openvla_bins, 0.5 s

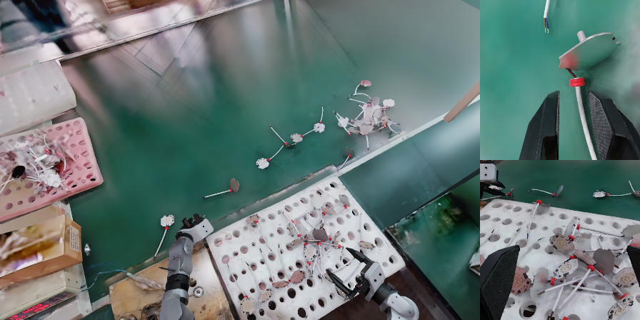R 274 280 741, -63 -47 61, 75 -56 35, 82. L -163 221 958, 5 -29 96, 49 84 23, 21. Camera 953, 0 -54 -84

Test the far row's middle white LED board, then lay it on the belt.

128 128 128 128 128 128 255 125 124 106 128 126 127 75
